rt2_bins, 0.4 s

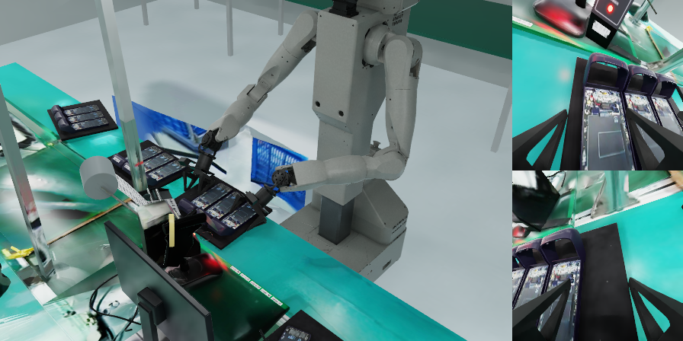R 714 -202 20, 72 22 -66, -4 -93 -35, 90. L 714 61 25, 77 -25 -59, -2 -93 37, 90. Base. Camera 1764 1151 1276, -59 -57 -56, -69 72 0

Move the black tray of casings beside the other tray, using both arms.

0 128 101 129 128 127 128 3 130 101 128 129 129 128 2 128 128 128
